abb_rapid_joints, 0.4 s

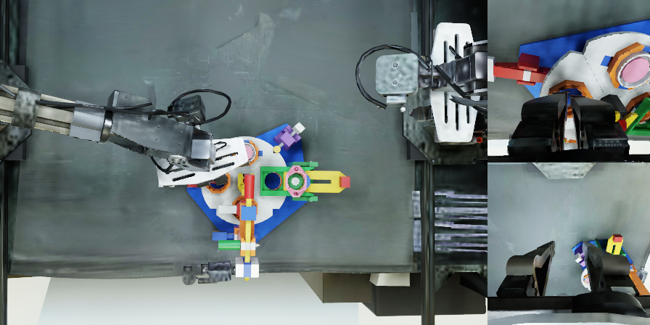R joints 0 -38 32 1 90 2, -6 -293 241, 0 9 -100, -100 1 0, 37. L joints -10 19 8 -14 49 -108, -128 10 84, -22 -21 -95, 27 -95 15, 0. Camera -122 0 852, 3 -6 -100, 0 -100 6
T_ROB_R: MoveAbsJ [0.2,-38.3,31.7,0.6,90.2,2.1], vmax, fine, tool0;
T_ROB_R: g_MoveTo 37.2;
T_ROB_L: MoveAbsJ [-10.2,19.2,7.9,-13.8,48.6,-107.9], vmax, fine, tool0;
T_ROB_L: g_MoveTo 0.0;

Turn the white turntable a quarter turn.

T_ROB_R: g_MoveTo 37.0;
T_ROB_L: MoveAbsJ [-6.7,20.7,7.7,-15.2,48.1,-103.4], vmax, fine, tool0;
